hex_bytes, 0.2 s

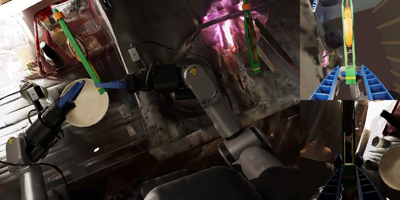R -151 776 208, -100 8 -5, 6 93 36, 28. L -217 778 209, 66 -31 69, -6 -93 -36, 48. Camera 1001, 0 98 20, 100 0 0

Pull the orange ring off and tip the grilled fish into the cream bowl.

7FA800804800800800FFF802804804800800800864
